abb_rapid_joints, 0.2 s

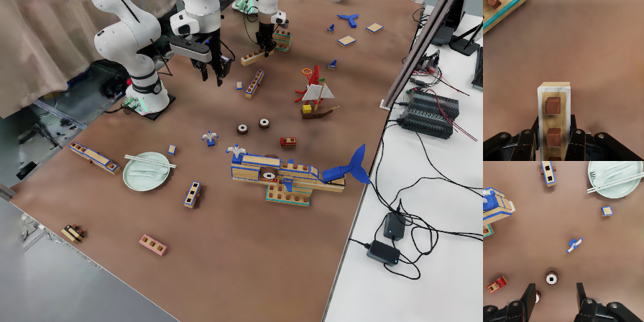R joints -17 -26 7 -134 3 109 78, 412 -592 351, 0 0 -100, -100 -1 0, 51. L joints -77 29 19 -112 -15 138 -113, 328 5 78, -1 0 -100, 91 -42 -1, 32. Camera 838 -1160 901, -28 50 -82, 88 48 -1
T_ROB_R: MoveAbsJ [-17.1,-25.9,6.7,-134.5,2.5,109.0,77.7], vmax, fine, tool0;
T_ROB_R: g_MoveTo 51.1;
T_ROB_L: MoveAbsJ [-76.7,29.2,18.8,-111.7,-14.8,137.8,-113.2], vmax, fine, tool0;
T_ROB_L: g_MoveTo 32.3;

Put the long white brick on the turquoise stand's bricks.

T_ROB_L: MoveAbsJ [-75.8,23.8,18.0,-116.9,-11.2,138.2,-101.0], vmax, fine, tool0;
T_ROB_L: g_MoveTo 0.3;
